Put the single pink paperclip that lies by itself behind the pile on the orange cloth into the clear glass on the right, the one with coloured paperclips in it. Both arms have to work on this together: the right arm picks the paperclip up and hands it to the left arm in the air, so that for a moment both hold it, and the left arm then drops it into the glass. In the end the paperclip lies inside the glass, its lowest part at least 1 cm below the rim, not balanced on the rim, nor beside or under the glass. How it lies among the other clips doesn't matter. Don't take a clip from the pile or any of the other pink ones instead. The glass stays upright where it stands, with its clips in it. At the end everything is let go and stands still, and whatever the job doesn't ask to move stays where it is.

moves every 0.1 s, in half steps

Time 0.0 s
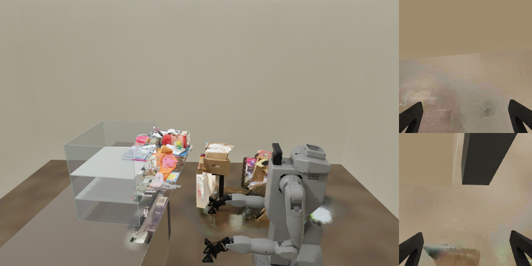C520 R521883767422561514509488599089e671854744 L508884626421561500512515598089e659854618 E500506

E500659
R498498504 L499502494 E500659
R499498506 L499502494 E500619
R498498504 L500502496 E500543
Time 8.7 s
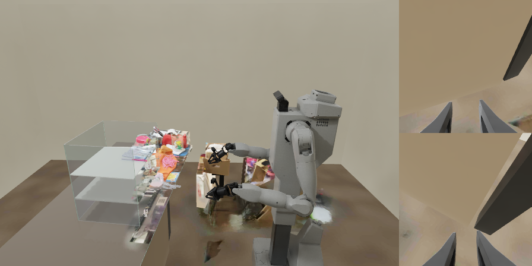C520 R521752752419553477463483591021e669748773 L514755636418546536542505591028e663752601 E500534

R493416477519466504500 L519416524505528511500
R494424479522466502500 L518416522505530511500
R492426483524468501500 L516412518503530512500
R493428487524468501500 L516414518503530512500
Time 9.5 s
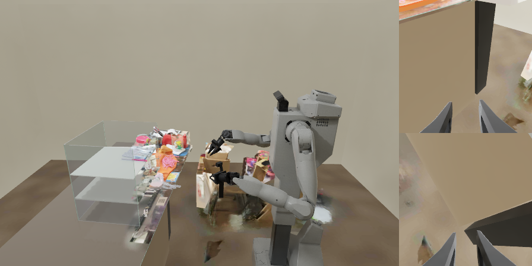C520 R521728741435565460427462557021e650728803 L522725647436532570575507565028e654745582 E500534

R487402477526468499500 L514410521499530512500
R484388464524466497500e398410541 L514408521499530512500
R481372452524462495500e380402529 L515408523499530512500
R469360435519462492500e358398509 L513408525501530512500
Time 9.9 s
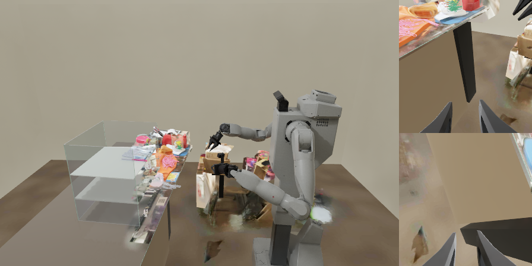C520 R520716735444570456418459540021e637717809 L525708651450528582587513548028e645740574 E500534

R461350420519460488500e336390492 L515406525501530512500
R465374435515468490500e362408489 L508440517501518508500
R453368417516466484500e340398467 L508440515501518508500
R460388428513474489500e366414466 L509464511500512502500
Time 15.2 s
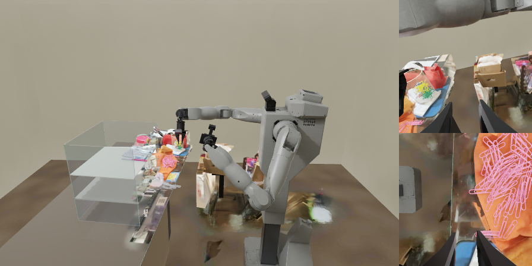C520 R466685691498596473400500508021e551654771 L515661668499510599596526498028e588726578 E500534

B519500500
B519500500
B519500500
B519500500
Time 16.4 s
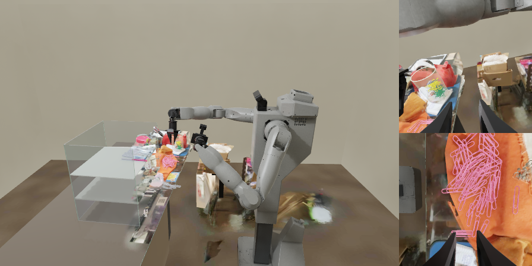C520 R452685693498596473400500508021e536654773 L500661669499510599596526498028e574726579 E500534

B519500500
B519500500
B519500500
R500496500 B519500500
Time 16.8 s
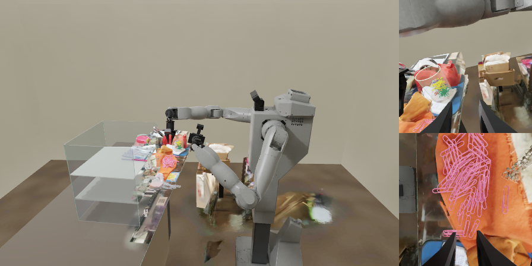C520 R447685693498596473400500508021e532654773 L496661670499510599596526498028e569726580 E500534

B519500500
B519500500
B519500500
B519500500
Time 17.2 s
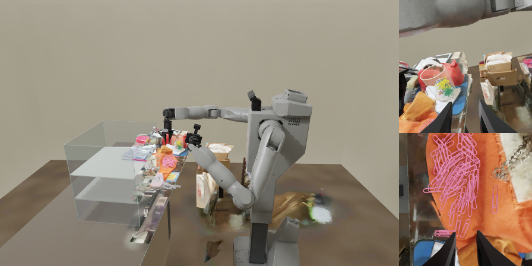C520 R442685694498596473400500508021e527654774 L491660670499510599596526498028e565726580 E500534

B519500500
B520500500
B520500500
B520500500
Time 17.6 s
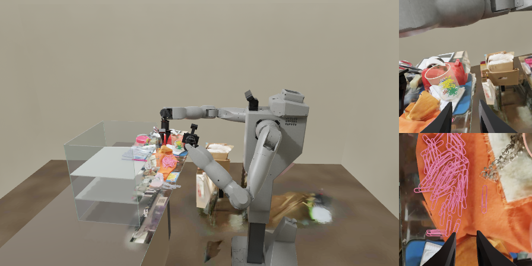C520 R438685694498596473400500508021e522654774 L486660671499510599596526498028e560726581 E500534

B514500500
R500496500 B509500500
hold
hold
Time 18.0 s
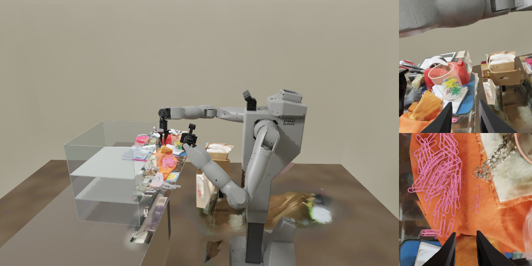C520 R435685694498596473400500508021e519654774 L484660671499510599596526498028e557726581 E500534

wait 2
R489514495510500501500
R479530490520500500500
R478542482524500499500
R489538473520498498500e486470445
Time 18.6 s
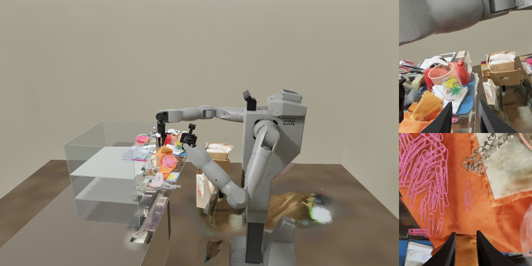C520 R431693694498599485400499509021e518652768 L484660671499510599596526498028e557726581 E500534

R494532479518498498500e489468455
R487516491516500500500
R487506491510500501500
R493504495506500501500
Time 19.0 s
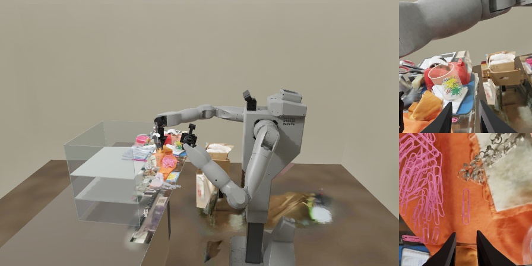C520 R430697692498600494400499508021e516649761 L484660671499510599596526498028e557726581 E500534

R500510498506500499500
R500512500
R500514498504500500500
R502514496
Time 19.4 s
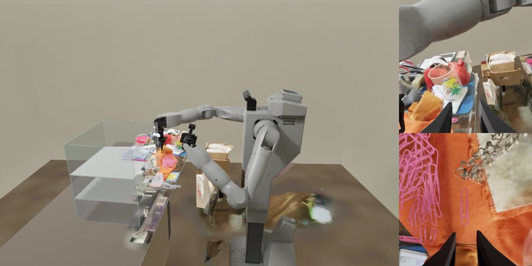C520 R429699692498600497400498508021e516649760 L484660671499510599596526498028e557726581 E500534

R502516498504498500500
R500516498e499496490
R500508498
hold
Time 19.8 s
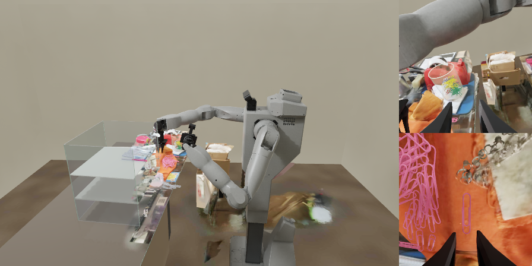C520 R430704693499600499400499508021e516650759 L484660671499510599596526498028e557726581 E500534

R500492498
R500492496
R498494498
R500494498
R500496498
hold
hold
R500496500
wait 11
R500496500
hold
hold
hold
R500502498
R500508496
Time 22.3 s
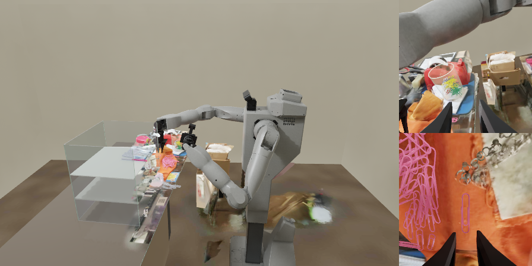C520 R429703692499600499400499508021e516650759 L484660671499510599596526498028e557726581 E500534

R502508496
R502508496
R501514494
R502512496
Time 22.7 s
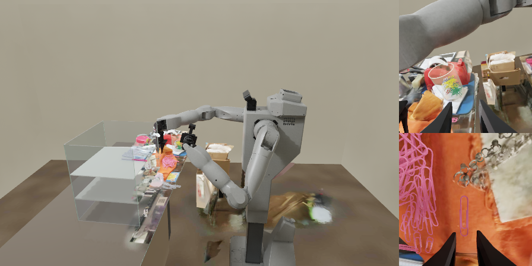C520 R429704692498600499400498508021e516650759 L484660671499510599596526498028e557726581 E500534

R502508496
R502506498
R500506498
R502508498
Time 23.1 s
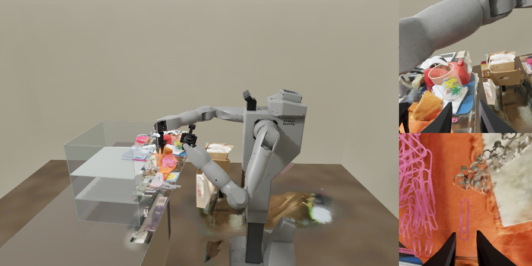C520 R429706692498600499400498508021e516651758 L484660671499510599596526498028e557726581 E500534

R502508498
R502508498
R500506498
R502506498
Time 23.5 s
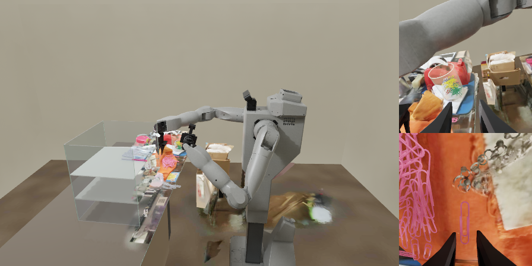C520 R429707692498600499400498508021e516652758 L484660671499510599596526498028e557726581 E500534

R502508498
R502508498
R500508498
R500500500
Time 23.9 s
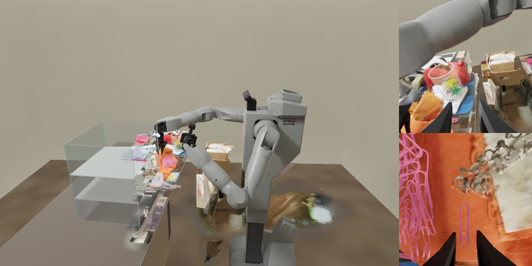C520 R429708692498600499400498508021e516652758 L484660671499510599596526498028e557726581 E500534

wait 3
R500504500
R500508500
R500508500500500500495
R500506498500500500495
R502504498500500500495
R504504498500500498495
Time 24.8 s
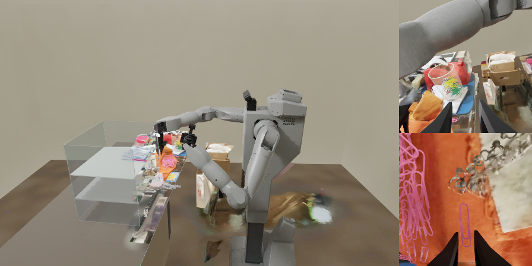C520 R428708692497600499400497508015e516652758 L484660671499510599596526498028e557726581 E500534

R504506500500500498495
R506506497500500498495
R506504499500500498495
R504504500500500498495
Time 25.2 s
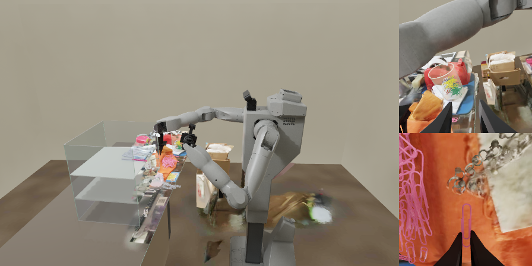C520 R428708692497600499400497508009e516653758 L484660671499510599596526498028e557726581 E500534

R502504502500500498495
R502502500500500498495
R504502500500500500495
R504502500500500500508
hold
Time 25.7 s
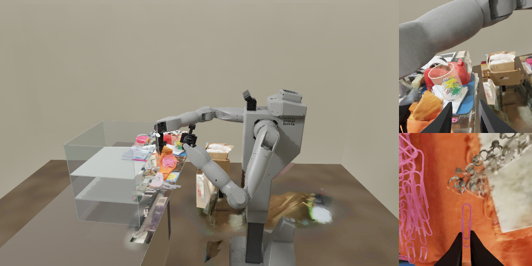C520 R428708692497600499400497508008e516653758 L484660671499510599596526498028e557726581 E500534

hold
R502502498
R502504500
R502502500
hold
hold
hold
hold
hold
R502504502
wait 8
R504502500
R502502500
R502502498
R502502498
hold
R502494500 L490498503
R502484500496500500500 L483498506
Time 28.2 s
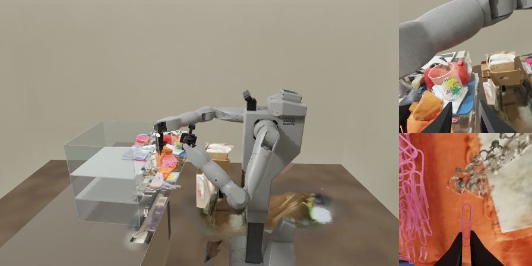C520 R428708692497600498400497508009e516653759 L483661672500510600597526498028e556726582 E500534

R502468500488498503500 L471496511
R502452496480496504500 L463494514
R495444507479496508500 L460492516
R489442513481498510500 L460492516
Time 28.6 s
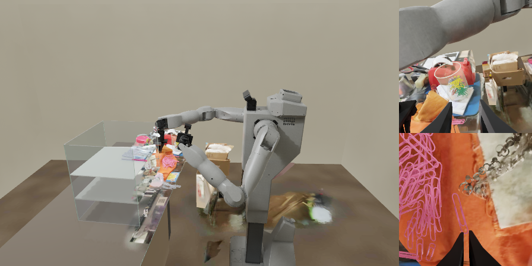C520 R430701690495599486400496505006e517653764 L476661674499510600597526498028e552725585 E500534

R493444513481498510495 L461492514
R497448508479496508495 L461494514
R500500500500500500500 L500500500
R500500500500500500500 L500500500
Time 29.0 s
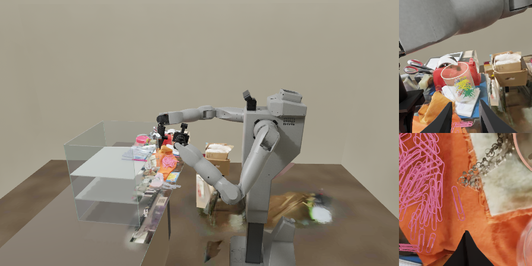C520 R429697692493597479400494505000e518654769 L472661677500509600596526498028e548723587 E500534

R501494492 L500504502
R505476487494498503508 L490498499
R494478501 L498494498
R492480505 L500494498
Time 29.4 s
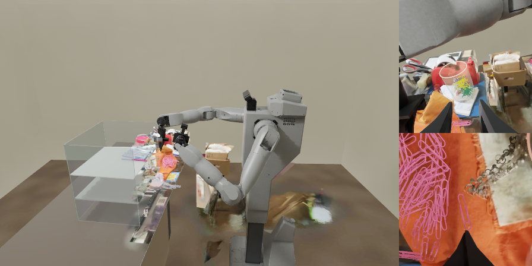C520 R431699689495597477400495503000e518655769 L471662676500510600597525497028e549724587 E500534

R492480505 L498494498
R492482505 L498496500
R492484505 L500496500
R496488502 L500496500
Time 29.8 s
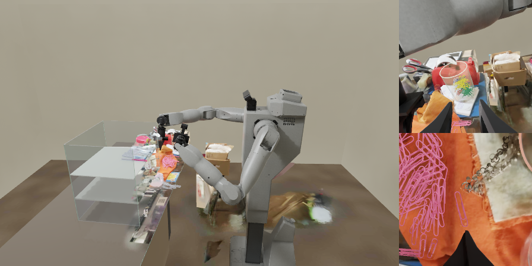C520 R430697690493597477400494504000e518654769 L471662676500510600597526497028e548724587 E500534

R498494500 L500496498
hold
hold
R500500498506494499522
R500502498510490499522
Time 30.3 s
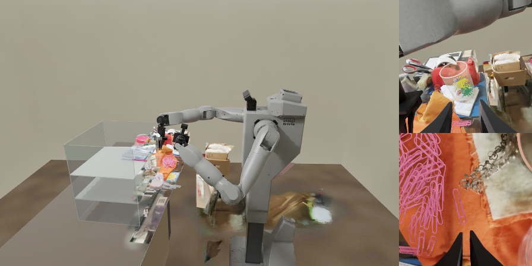C520 R429697691493597479400493502014e518653768 L471662677500510600597526497028e548724587 E500534

R500504496518482500514
R504506485522476500500
R504504483526476499500
R502502482524476499500
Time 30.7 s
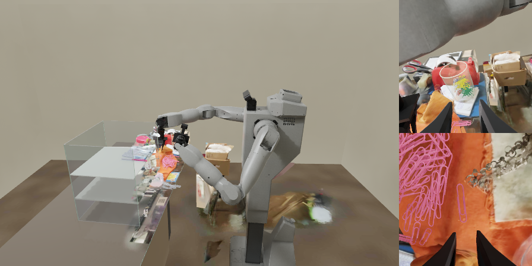C520 R429699691495600494401494487021e516649762 L471662677500510600597526497028e548724587 E500534

R500500486518482500500
R501500492510490501500
R502500496504496500500
hold
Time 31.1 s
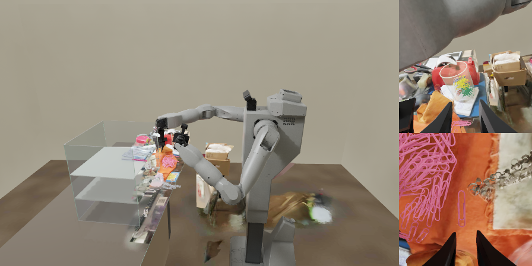C520 R429699689495600499402495480021e515648758 L471662676500510600597526498028e548724587 E500534

hold
hold
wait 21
R502502500
R504508500502498500500
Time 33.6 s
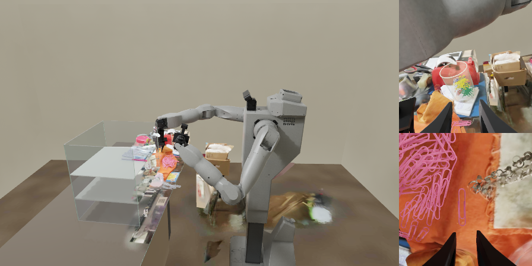C520 R429700689495600500402495480021e515648758 L471662676500510600597526498028e548724587 E500534

R504508498
R504510496
R504512496
R504510496
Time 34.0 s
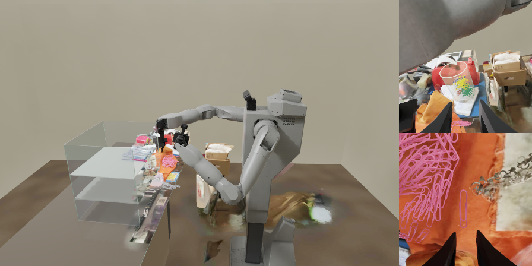C520 R430701689495600501402496479021e515648758 L471662676500510600597526498028e548724587 E500534

R504512498502500500500
R504514498
R502510498
R502512496e500518498
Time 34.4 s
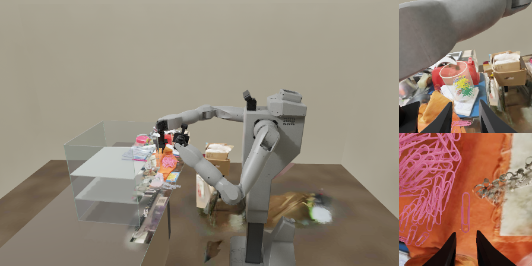C520 R430703690495600502402496479021e515649758 L471662676500510600597526498028e548724587 E500534

R500514496e500520498
R504516496
R504512498
R502506498
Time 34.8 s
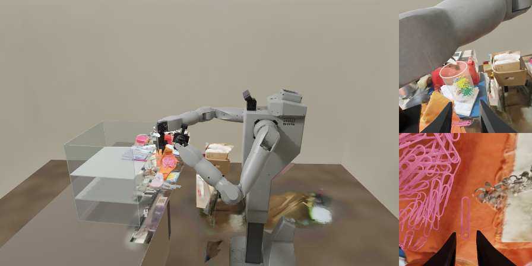C520 R430705689495600502402496479021e515652758 L471662676500510600597526498028e548724587 E500534

R500506498
R500506498
R500508498
R502508496
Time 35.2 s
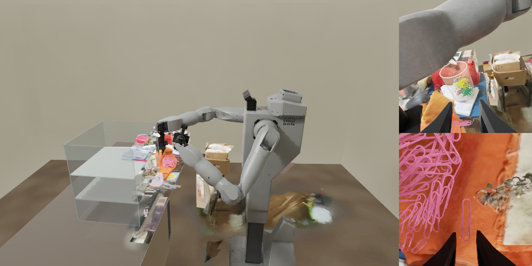C520 R430706689496600502402496479021e515652758 L471662676500510600597526498028e548724587 E500534

R502508496
R500508496
R500508498
R500508496
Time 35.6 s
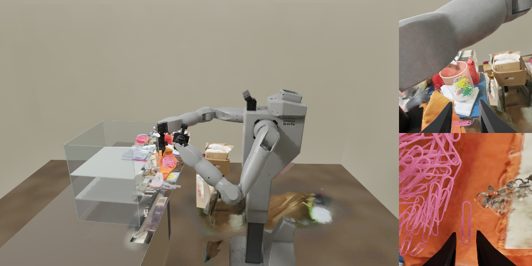C520 R430707689496600502402496479021e515653758 L471662676500510600597526498028e548724587 E500534

R500508498
R500508496
R500500500
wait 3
R500508498
R500512498
R500512498
R498510500
R500510500
R500512498
R500510498
R500510500
R500512500
R498512500
R498510498
R500510498
R500510500
R500510500
R500510500
R500510500
R500510498
R498510498
R498510500
R500510500
R500512500
R500512498
R500510498
R500510500
R500510500
R498512500
R498510500
R500510498
R500510500
R500512500
R500510500
R500510498
R498512500500500502491
R498514500498500504491
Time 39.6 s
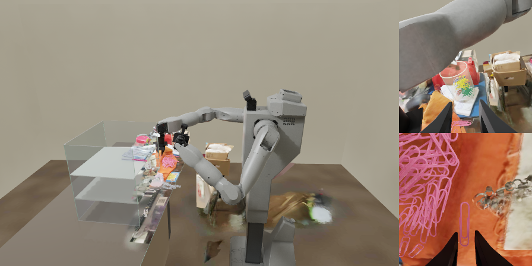C520 R430708689494600501402495479015e515653758 L471662676500510600597526498028e548724587 E500534

R500514500500500502495
R502514500
R502514500
R502512502
R502514502
R502514502
R502514502
R502514502
R502514502
R502514502
R502514502
R502514502
R502514502
R502514502
R502514502
R502512500
R502514502
R502514502
R502512502
R502514500
R502514502
R502514502
R502514502
R502514500
R502514502
R502514502
R502514502
R502512502
R502514502
R502518502
R502522502
R502520500
R502520500
R502520502
R502520502
R502520502
R502520502
R502520502
R502520502
R502520500
R502520502
R502520502
R502520502
R502520500
R502520502
R502520502
R502520502
R502520502
R502520502
R502520502
R502520502
R502520502
R502520500
R502520502
R502520502
R502520502
R502520502
R502520502
R502520502
R502520500
R502520502
R502522502502500496500
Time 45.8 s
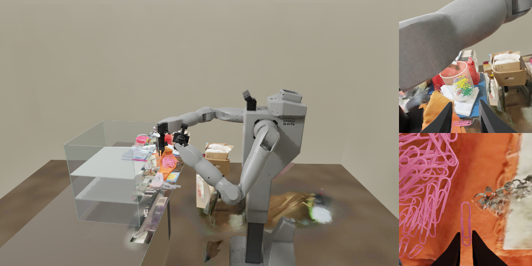C520 R430708689494600501402494479012e516653758 L471662676500510600597526498028e548724587 E500534

R502522502
R502522500
R502522500
R502522502
R502522502
R502522502
R502522500
R502522502
R502522502
R502522502
R502522502
R502522502
R502522502
R502522502
R502522500
R502522502
R502522502
R502522502
R502522500
R502522502
R502522502
R502522500
R502522502
R502522502
R502522502
R502522500
R502522502
R502522502
R502522502
R502522500502500496500
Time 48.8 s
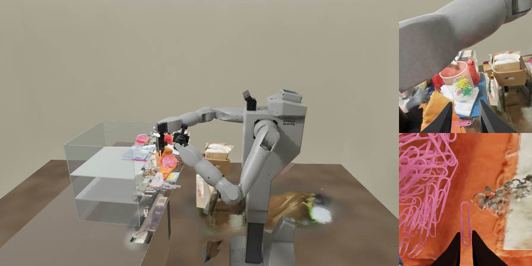C520 R430708689496600501402496479012e515653757 L471662676500510600597526498028e548724587 E500534

R502522502503500494500
R502522502
R502522500
R502522502
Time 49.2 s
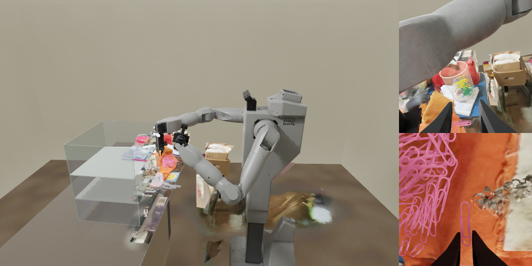C520 R430708689498600501402498480012e515653756 L471662676500510600597526498028e548724587 E500534

R502522502
R502522502
R502522500
R502522502
R502522502
R502522502
R502522502
R502522500
R502522500
R502522502
R502522500
R502522502
R502522502
R502522500
R502522500
R502522502
R502522502
R502522500
R502522502
R502522502
R502522500
R502522500
R502522502
R502522502
R502522502
R502522502
R502522502502498500495
R502522500502498500495
R504522502502500498495
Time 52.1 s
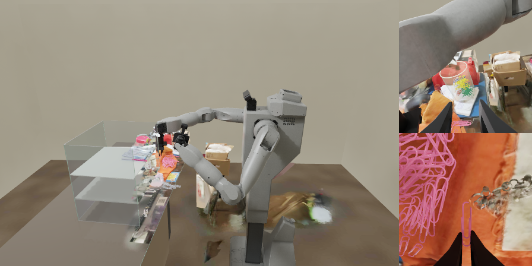C520 R429708689497600501402498479009e515653755 L471662676500510600597526498028e548724587 E500534

R504522502502500498495
R504522502502500498495
R504522502502500498508
R504524502
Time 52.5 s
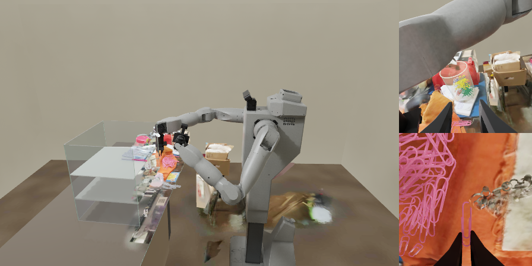C520 R429708689497600501402498479009e515653755 L471662676500510600597526498028e548724587 E500534

R504522502
R504522502
R504522502
R504522502
R504524502
R504522502
R504522502
R504522502
R504524502
R504522502
R504522502
R504522502
R504522502
R504522502
R504522502
R504522502
R504522502
R504522502
R504522502
R504522502
R504522502
R504522502
R504524502
R504520504
R506514503
R505512506
R505510510
R505508511
R505508511
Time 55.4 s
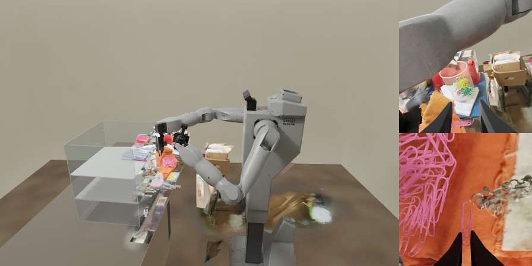C520 R429708689497600501402497479009e515653756 L471662676500510600597526498028e548724587 E500534

R503508512
R503508512
R505508511
R505508511
R503508512
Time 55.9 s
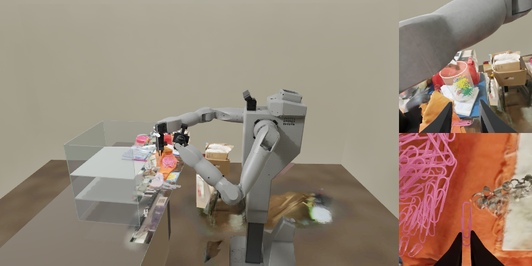C520 R429708689497600501402497479009e515653756 L471662676500510600597526498028e549724587 E500534

R503508510
R505508508
R505508508
R505508508
R505508508
R505508508
R505508508
R505508508
R505508508
R505508508
R505508508
R505508508
R505508508
R505508508
R505508508
R505508508
R505508508
R505508508
R505508508
R505508508
R505504510
R504502514
R504498516
R502494518
R500490516
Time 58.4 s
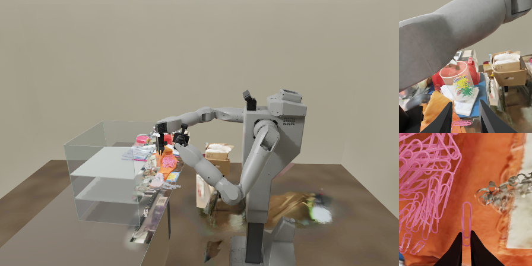C520 R430708691498600502402499479009e515653757 L471662676500510600597526498028e549724587 E500534

R497486512
R497482508
R498478504
R498482502
